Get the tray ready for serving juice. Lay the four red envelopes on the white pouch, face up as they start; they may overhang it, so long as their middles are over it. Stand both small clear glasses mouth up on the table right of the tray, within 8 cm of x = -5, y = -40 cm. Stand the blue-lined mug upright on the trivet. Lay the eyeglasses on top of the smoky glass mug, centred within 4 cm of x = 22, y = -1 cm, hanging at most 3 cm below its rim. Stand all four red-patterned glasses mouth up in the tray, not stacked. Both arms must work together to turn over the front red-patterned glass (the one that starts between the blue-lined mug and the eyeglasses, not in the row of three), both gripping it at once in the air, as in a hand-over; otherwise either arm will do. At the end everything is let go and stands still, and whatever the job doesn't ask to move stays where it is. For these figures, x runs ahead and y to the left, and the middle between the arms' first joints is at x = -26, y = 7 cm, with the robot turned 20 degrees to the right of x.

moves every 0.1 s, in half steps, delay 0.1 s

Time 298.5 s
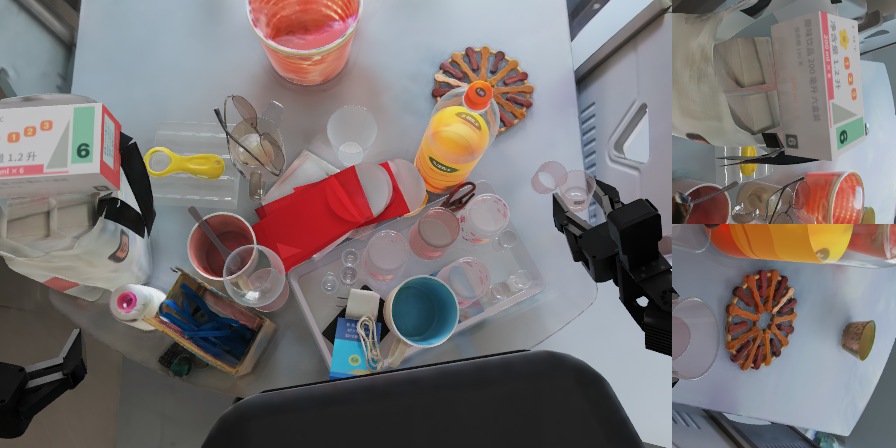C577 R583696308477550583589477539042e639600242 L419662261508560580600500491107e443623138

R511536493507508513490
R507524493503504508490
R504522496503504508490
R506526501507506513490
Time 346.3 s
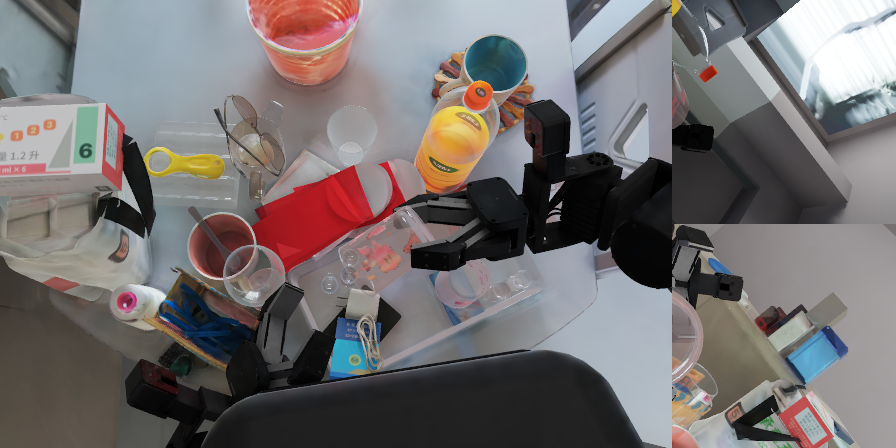C577 R518657283403496478481563575061e621637229 L497654266551467579536424446092e445637148

R502484498487508513490 L527498509505504486500
R502478500482512516490 L525498508505502488500
R502472498476514522490 L523498508505502490500e498522526
R502470496474514524490e482518452 L519496512503500494500e486520525
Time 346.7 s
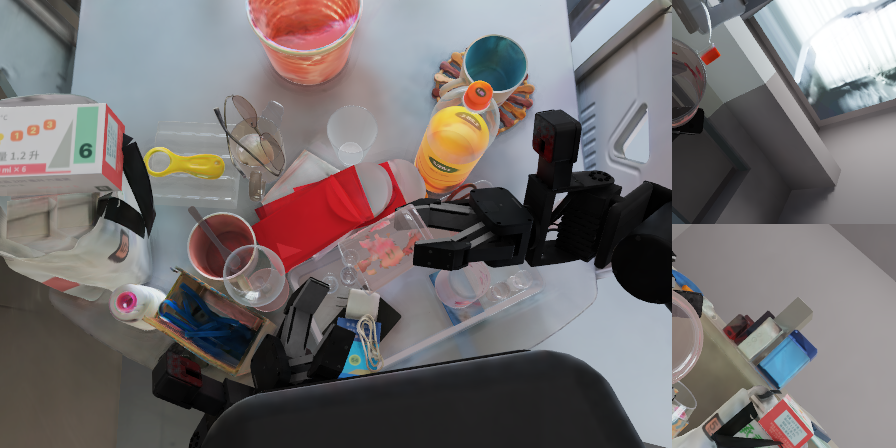C577 R518654282402484486479570569061e620638224 L502654267550460577528423442089e448640152

R502472496476514524490e481518450 L517494514
R502480498484510517490 L515488515
R502490498493506507490 L513488515
R502490500498504504490 L512486517e488514521
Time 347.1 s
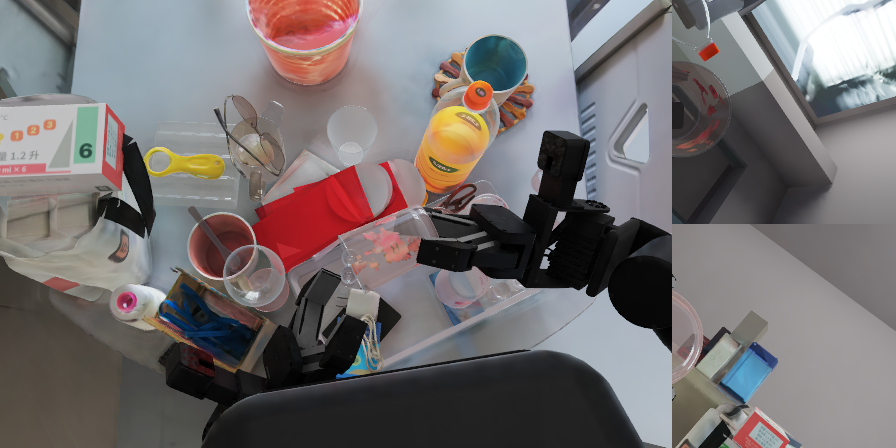C577 R519650282404471497475576560061e618641217 L505653270550460577527423442089e446643156

R502490500497502506490 L511488515e484514523
R500490500497502506490 L511490511
R500492502 L507494507
R502494502 L507494507
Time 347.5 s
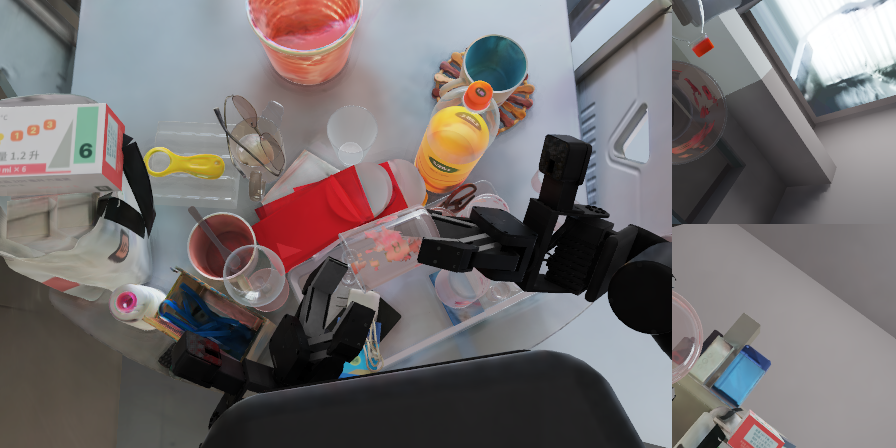C577 R519649281405469499474577559061e617641216 L506651272550459577527424442089e445645159

R502494502 L509494509e489508515
R502494502 L509492511e486510519
R500494500 L507494509
R500496500 L505494507
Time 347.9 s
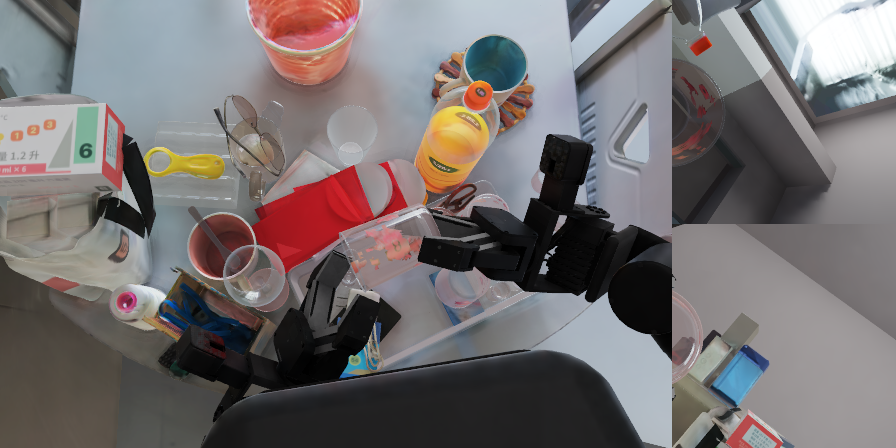C577 R519649282405468500474577559061e617641216 L508650274550459577527423442089e443646161

L505494507
L507494507
L507492509
L507492509e490508517
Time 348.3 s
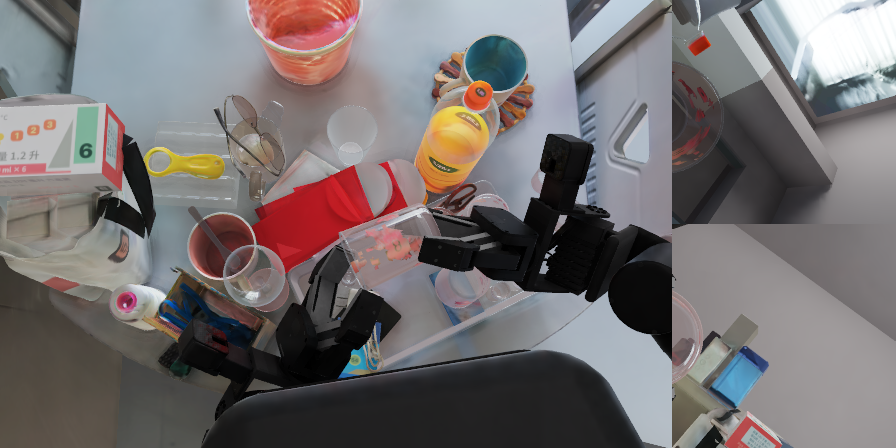C577 R519649282405468500474576559061e617641216 L508650276550459577527423442089e443647162

L505494507e486506517
L506496505
L506496505
L507494507
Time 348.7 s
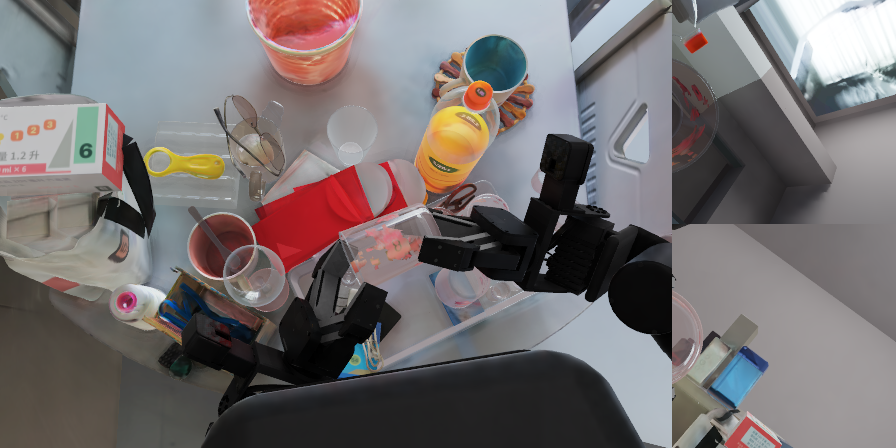C577 R519649282405468500474576559061e617641216 L509649277550459577527424442089e442648164

L509494507
L506494505
L504496502500502498464e491504509
L502496502500502498464e491504509
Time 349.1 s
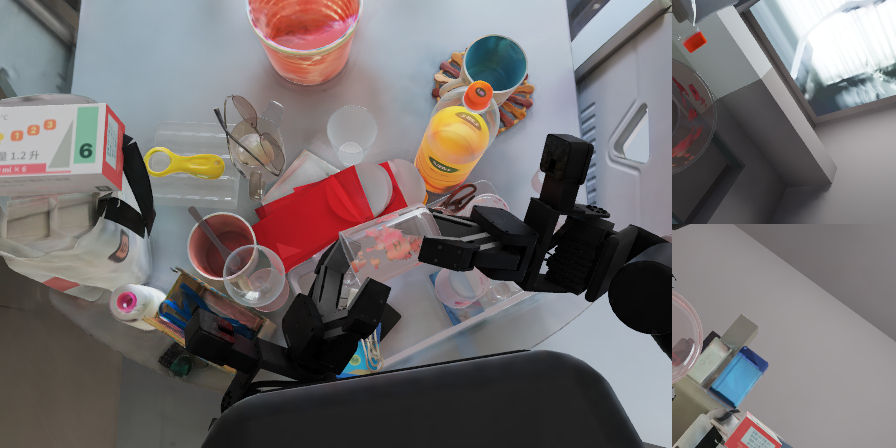C577 R519649282405468500474576559061e617641216 L510648278550459576527423442085e442649165

L502498500500500500474
L502500500500500500487
L502500500500500500487
L502500500500500500487
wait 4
R500502500500500500518
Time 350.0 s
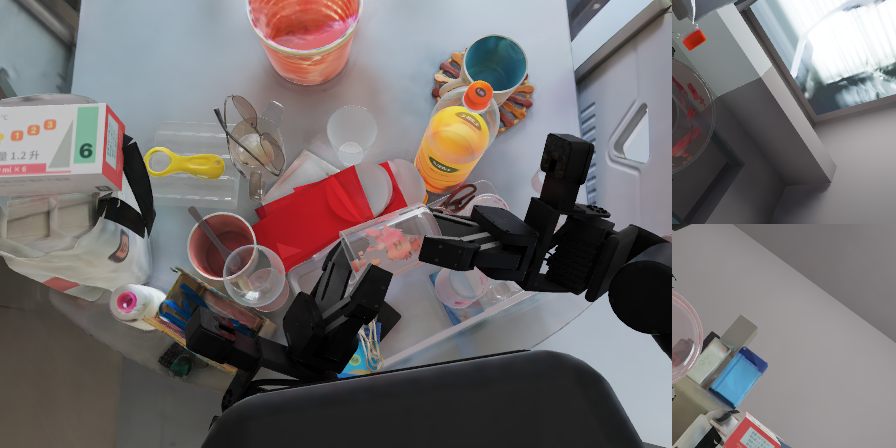C577 R519648282405468500474576559061e617641216 L510648278550459576526423441068e442649166

R500502500500500500518
R500500500500500500515
L498496500
L498496500
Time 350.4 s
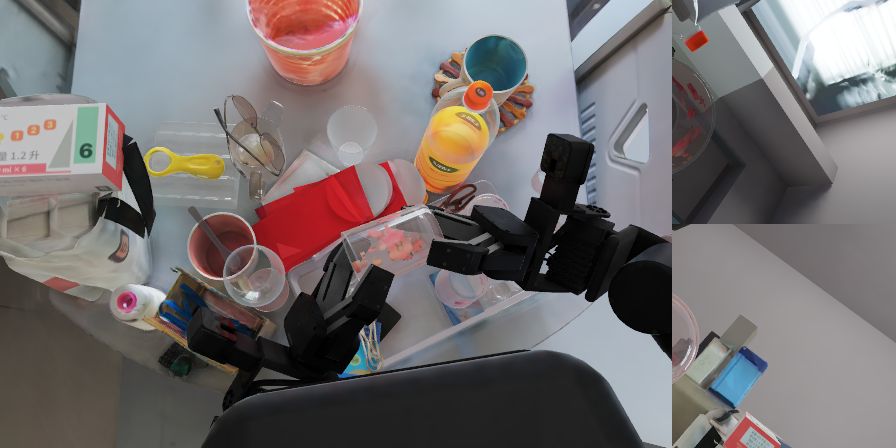C577 R519648282405468500474576559078e617641216 L510649278550459576527423442068e442649166

hold
hold
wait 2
R510504499
R520508500
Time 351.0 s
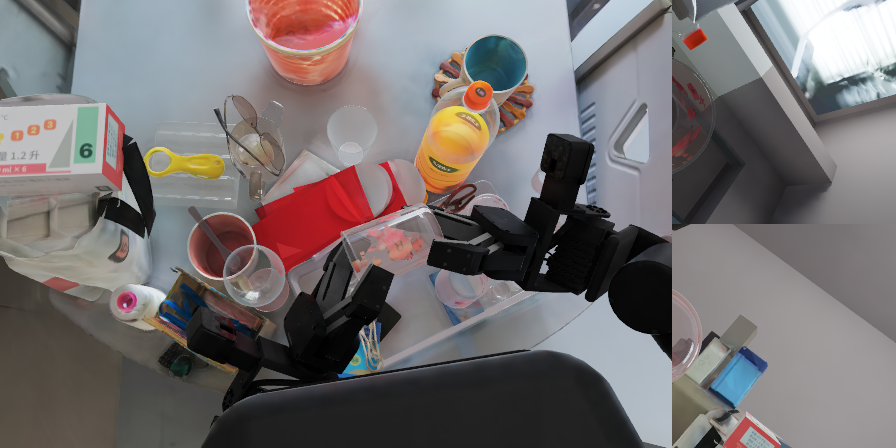C577 R519648282405467500473576559078e617641216 L510648278550459576526423441068e442649166

R528512501 L500502500500500502490
R530512501500500496500 L500502502500502504490
R530512501 L500504502499502506490
R530510501502498498500 L500502502499502508490
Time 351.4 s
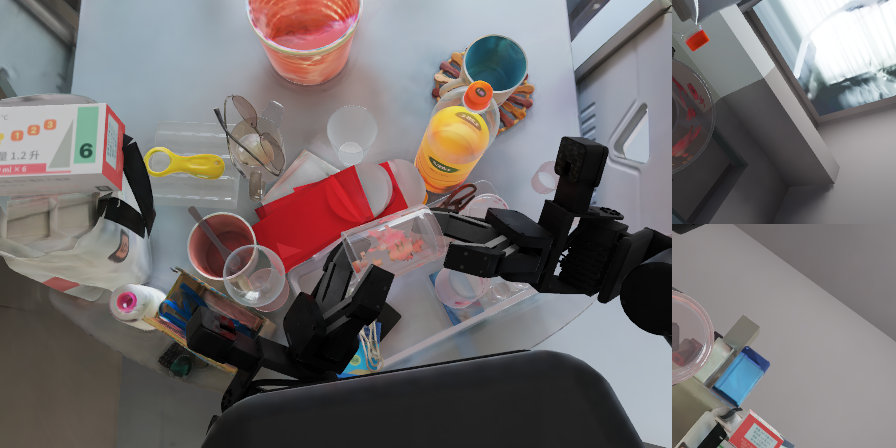C577 R524650282405468499474577559078e619639215 L510648278551460576527424441068e441649166

R520508502
R518510502505498494500 L504502502499502510490
R522514500509496491500 L506506505498504518490
R528516501511494491500 L503504506498506520490e464496515
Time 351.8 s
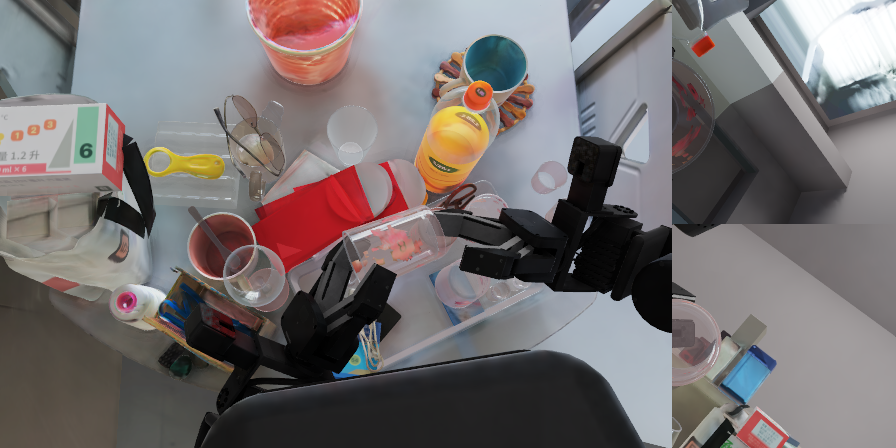C577 R528652281404471497475576560078e621637216 L511649278554464576531425442068e439648166

R520510502509496493500 L502502504499504514490
R518512504513494489500 L506502505498506518490
R520516500520490484500 L510508505495508528490
R516514501517492486500 L503502506498506524490
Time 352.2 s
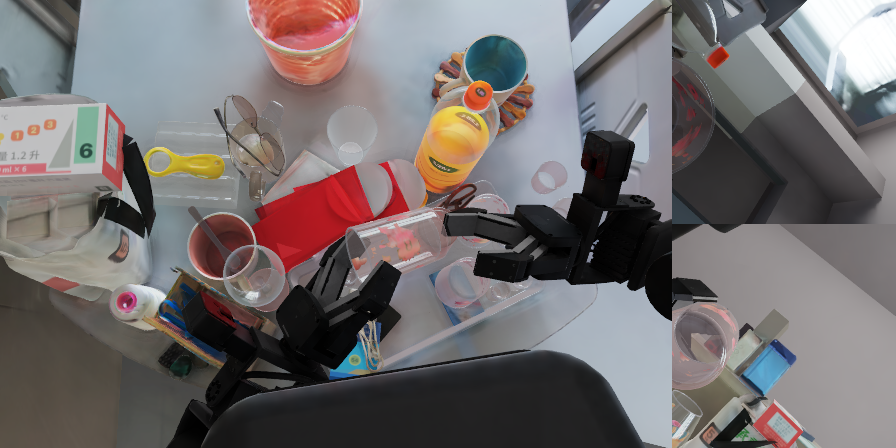C577 R533656281403478490477572566078e624635218 L512651279562474574539428443068e433648168

R516514500517492486500 L501502506498506522490
R518518498520488484500 L505508507497508528490
R516512500515490487500 L503504506500506522490
R516514501515490487500 L503502508500506522490
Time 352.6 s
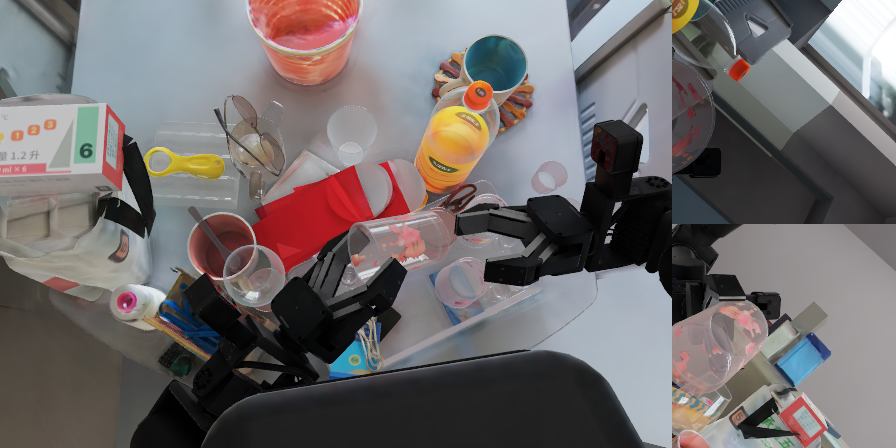C577 R536659281402491481480565573078e627632221 L513652280568487572548434442068e425646172

R518520498520488484500 L505506507495508530490
R516514500517492486500 L501500508498506524490
R516512500515492485500 L501500508500506522490
R518516498520488484500 L505510509497508528490
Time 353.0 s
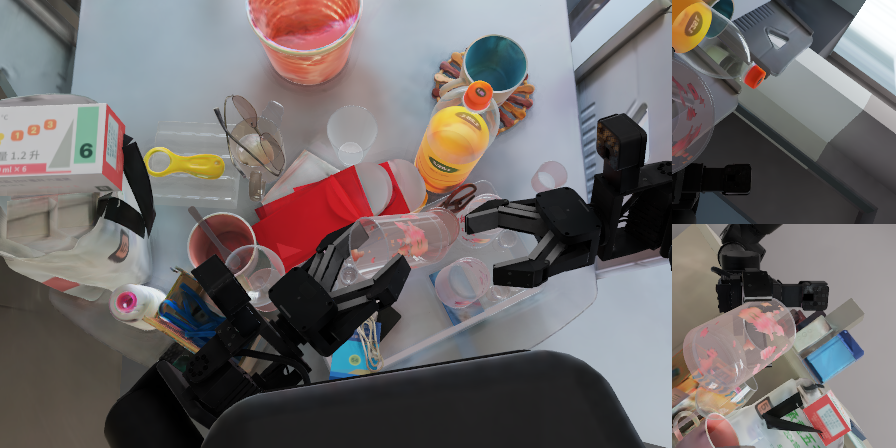C577 R539663280403504474481558579078e629629224 L514654281573501569556441442068e420645176

R514512499517490488500e505492507 L501502508500506522490
R514512497517490488500 L501506510500506522490e492504523
R518514498520488484500 L505520509497506528490e495506532
R516512500515492485500 L503510512500504522490
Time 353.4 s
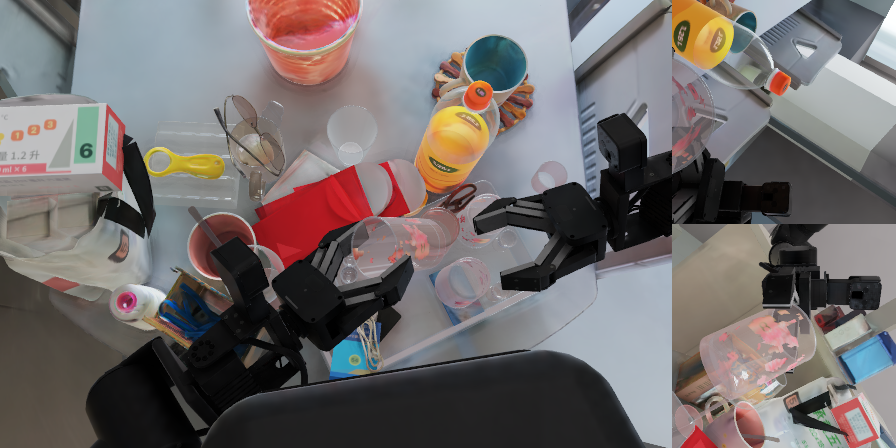C577 R543667280407518469481550585078e631626226 L515657282575517565563450440068e417645182

R514510499515492487500 L505510511500506520490
R516514498517490486500 L505522509498506526490
R516514498517490486500 L505520509498506524490
R514514497517490486500 L507516511498506522490
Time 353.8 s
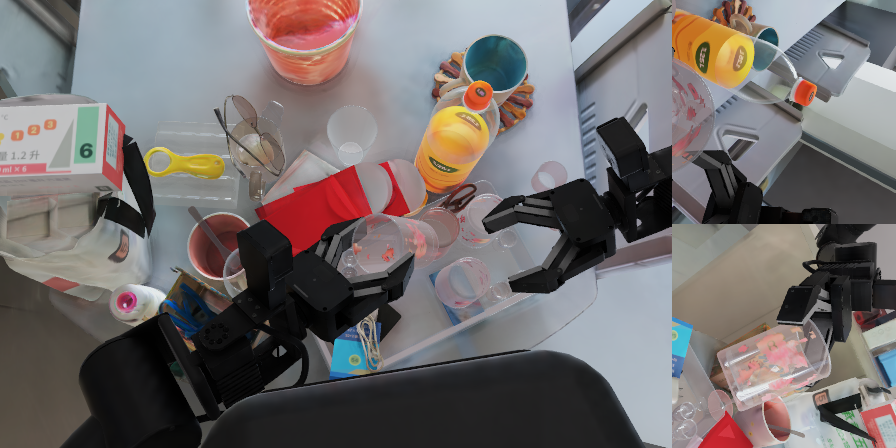C577 R546670280411532466481541589078e633623227 L516662283573531561568460439068e416647189

R516516496517488486500 L507520511498506524490
R514514495515490487500 L509516511500506522490
R516514496515490485500 L509516511500508522490
R518516496518488484500 L509520511498508526490
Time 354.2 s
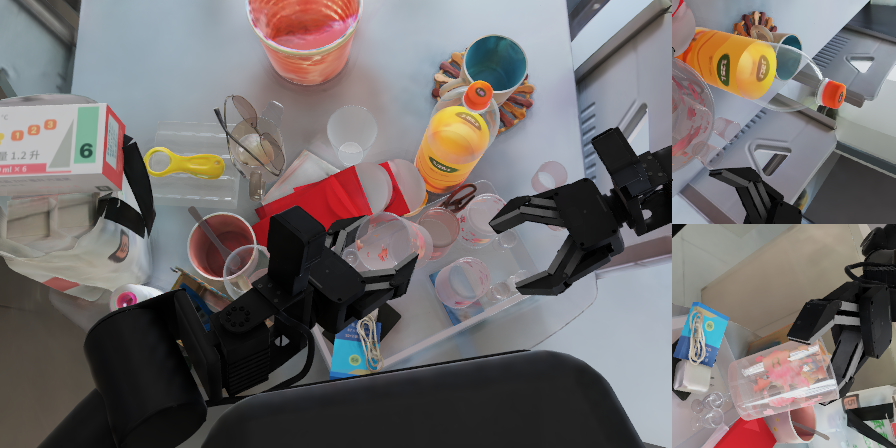C577 R550673279418545464478533592078e635619229 L517667284570544557571470436068e418649197

R516514498517490486500 L505518513498506524490e526516545
R514516497517490486500 L507518513498506522490
R516518496517488486500e506488499 L505522514498504524490
R514514497515490487500e506490499 L507520515500506522490
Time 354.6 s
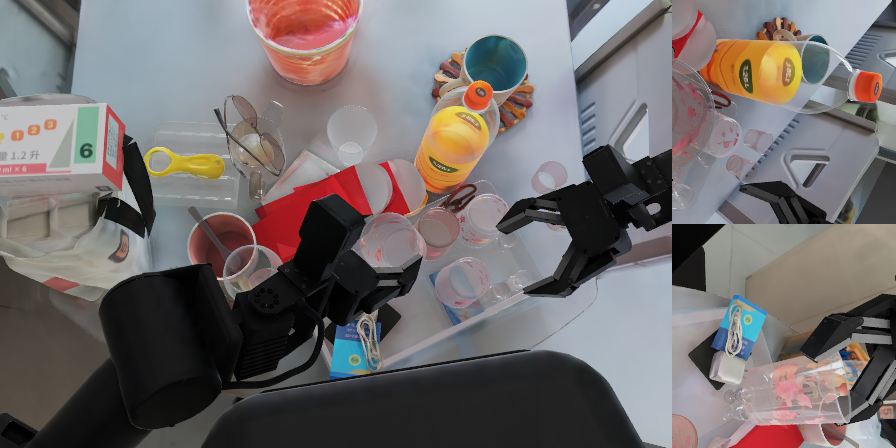C577 R553677279426558465474523594078e636616230 L518672285563558552572481434068e423651206

R510518499515490485500 L509518513498506522490
R508524501520490484500 L507524513498506526490
R502522498515490487500 L509518513498506522490
R498522498513490489500 L507520509499504516490
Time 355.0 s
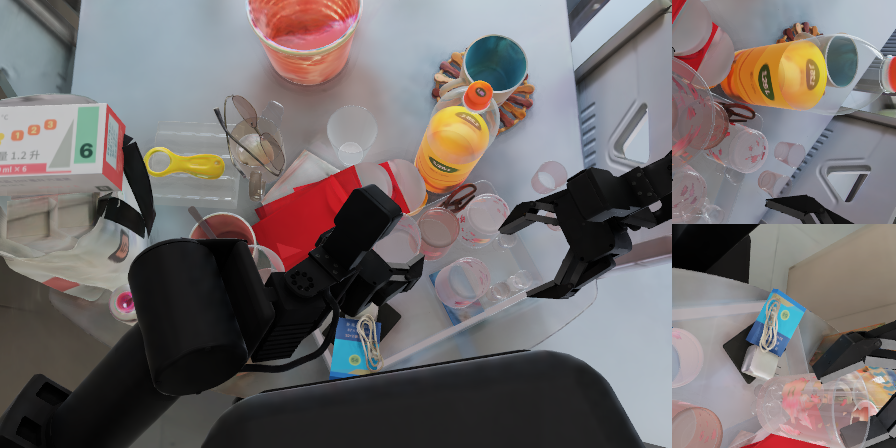C577 R556681279436570469470515594078e637614230 L519677287555569548571491431068e429653215

R494524501513492489500 L505524509499504514490e503492536
R490524503513492489500 L501530506499504514490e495488536
R490524503513492491500 L497530512501502514490
R490518503511494493500 L497530506501502510490
